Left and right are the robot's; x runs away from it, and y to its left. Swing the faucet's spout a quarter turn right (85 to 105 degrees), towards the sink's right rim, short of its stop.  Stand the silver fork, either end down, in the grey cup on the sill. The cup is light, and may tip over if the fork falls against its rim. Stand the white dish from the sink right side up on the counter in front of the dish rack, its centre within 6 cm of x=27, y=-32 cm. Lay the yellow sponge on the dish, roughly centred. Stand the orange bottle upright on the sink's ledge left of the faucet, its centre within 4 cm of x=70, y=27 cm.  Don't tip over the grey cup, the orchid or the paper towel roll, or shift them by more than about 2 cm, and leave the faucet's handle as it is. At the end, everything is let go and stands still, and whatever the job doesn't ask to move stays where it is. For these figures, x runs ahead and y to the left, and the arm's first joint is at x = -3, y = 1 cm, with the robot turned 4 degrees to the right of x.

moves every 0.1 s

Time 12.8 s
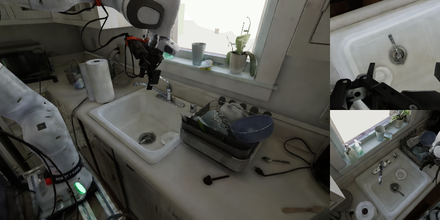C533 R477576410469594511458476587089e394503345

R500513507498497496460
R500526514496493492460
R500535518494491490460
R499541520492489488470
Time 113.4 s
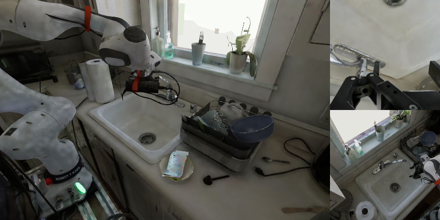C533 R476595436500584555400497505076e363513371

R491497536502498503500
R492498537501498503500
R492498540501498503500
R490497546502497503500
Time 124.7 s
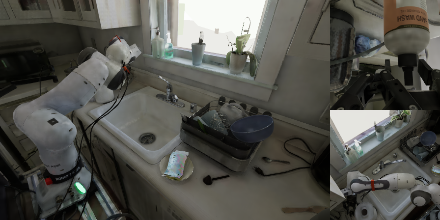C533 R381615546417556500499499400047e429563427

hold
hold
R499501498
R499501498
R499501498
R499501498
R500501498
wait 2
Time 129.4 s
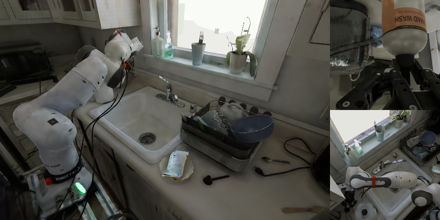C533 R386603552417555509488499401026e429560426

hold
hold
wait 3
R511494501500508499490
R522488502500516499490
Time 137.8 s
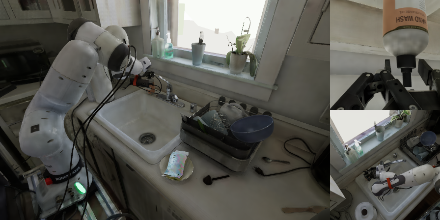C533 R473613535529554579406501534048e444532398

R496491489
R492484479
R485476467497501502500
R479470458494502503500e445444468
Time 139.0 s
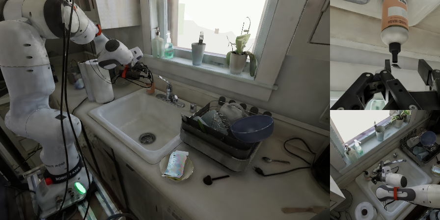C533 R464599517531564570408503538048e407510387

R493499499499501505500e499498495
R492497498500501504500e503498494
R493497497500501504500e506498494
R495496495500501504500e505498495
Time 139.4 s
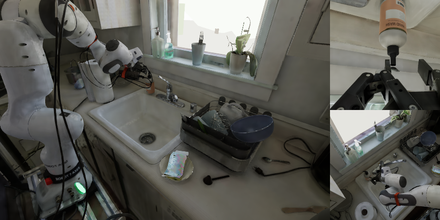C533 R463601517530565569408502538048e406510387

R496494497501500503500e505499496
R495494499e505500499
R496496501e505501502
R499499502e505503505
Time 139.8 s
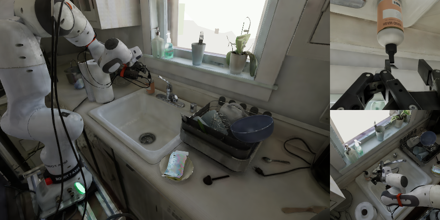C533 R461599516529565570408499539048e406508384

R501501502e505504508
R502502502e506504509
R503501503e506504509
R503500504e506504509
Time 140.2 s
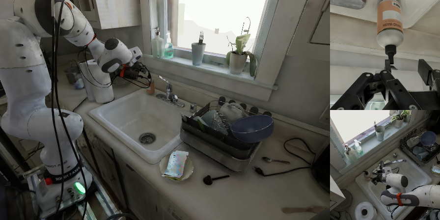C533 R461599515529566570408499538048e406508384

R502500504e505504509
R502501504e505504509
R501501504e505504509
R501502503e505504509
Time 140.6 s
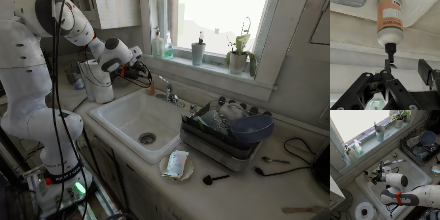C533 R462598516528565570408499538048e406508384

R501503502e505504508
R501502501e505503507
Re504503506
Re504502505
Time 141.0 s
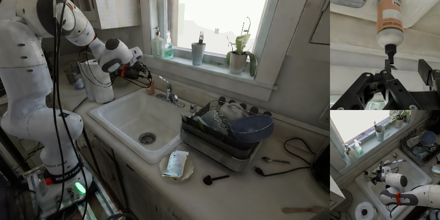C533 R462599516528566570408500538048e406509385

Re504502504
Re504502504
Re504502504
Re504502504
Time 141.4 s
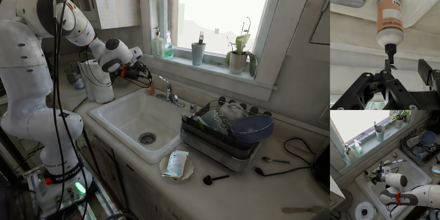C533 R462599517528566570408499538048e406509385

Re504502504
Re504502504
Re504502504
Re504502504
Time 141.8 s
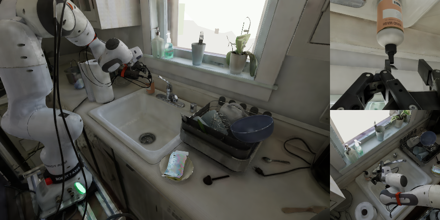C533 R462599516528566570408499538048e406509385

Re504502504
Re504502504
Re504502504
Re504502504
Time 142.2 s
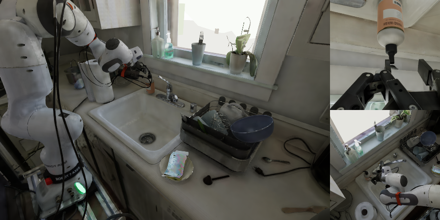C533 R462599516529566570408499538048e406509385

Re504502504
Re504502504
done
